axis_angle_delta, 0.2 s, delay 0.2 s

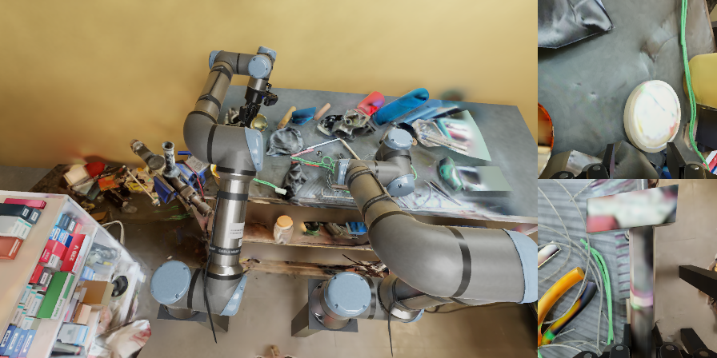R 407 -384 96, 0 0 -100, -100 5 0, 19. L 686 111 100, -49 26 -83, -73 40 55, 49. Camera -167 -18 1088, 51 1 -86, 6 -100 2

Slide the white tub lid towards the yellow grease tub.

right position: 0.0 0.0 0.0; gripper: 0.0
left position: -0.1 -0.1 -0.7; rotation: 0.12 0.89 -0.44 0.7; gripper: 4.8
